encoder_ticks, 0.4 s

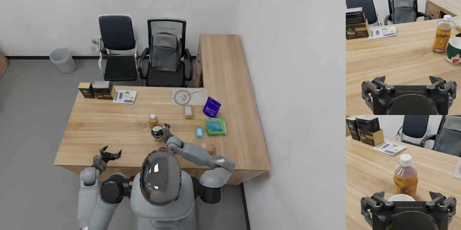R joints -37 63 -35 115 67 -38 51, 483 67 142, 70 40 -59, 49 -87 0, 102. L joints 128 -71 -75 -135 -28 32 30, 304 357 160, 78 -19 -59, -24 -97 -2, 102. Camera -115 -27 1405, 48 -1 -88, 1 -100 2
1629,2764,1655,3357,2806,1611,2625,102,3505,1243,1197,512,1730,2407,2390,102

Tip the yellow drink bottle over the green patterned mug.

1696,2785,1593,3267,2817,1665,2591,102,3505,1243,1197,512,1730,2407,2390,102
